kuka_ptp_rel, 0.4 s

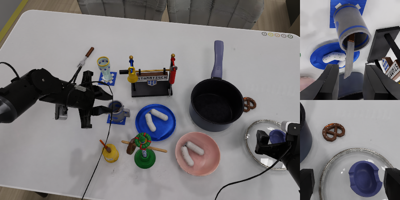R joints -16 87 -37 -59 -12 47, 381 -357 113, 77 -3 -63, -1 -100 4, 77. L joints -7 104 -73 -40 46 -81, 406 133 128, 32 -49 -81, 95 18 27, 25. Camera 116 -37 698, 49 7 -87, 14 -99 0

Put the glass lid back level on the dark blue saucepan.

R: PTP_REL {A1 -5.12, A2 1.46, A3 0.89, A4 -1.16, A5 -4.27, A6 -2.06}
R: GRIP(77.2)
L: GRIP(24.7)
